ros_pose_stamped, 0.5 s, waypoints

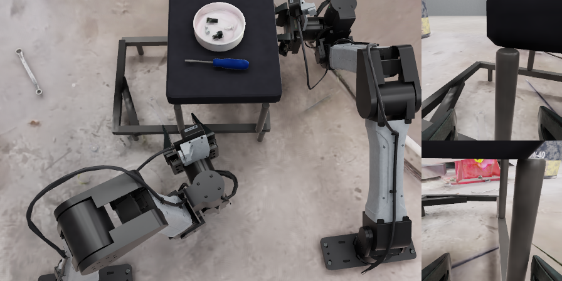R 528 -153 120, 10 99 0, 99 -10 -1, 63. L 290 68 145, 96 28 1, 28 -96 3, 63. Camera -39 39 883, 36 -4 -93, -13 -99 -1
right_pose: {position: {x: 0.5277, y: -0.1532, z: 0.1199}, orientation: {x: -0.527, y: -0.470, z: -0.524, w: 0.477}}
right_gripper: {position: 0.0632}
left_pose: {position: {x: 0.2900, y: 0.0682, z: 0.1452}, orientation: {x: -0.696, y: -0.111, z: -0.703, w: 0.092}}
left_gripper: {position: 0.0634}

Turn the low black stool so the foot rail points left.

right_pose: {position: {x: 0.5365, y: -0.1871, z: 0.1182}, orientation: {x: -0.554, y: -0.439, z: -0.540, w: 0.456}}
right_gripper: {position: 0.0637}
left_pose: {position: {x: 0.2674, y: 0.0552, z: 0.1363}, orientation: {x: -0.706, y: -0.067, z: -0.699, w: 0.096}}
left_gripper: {position: 0.0636}
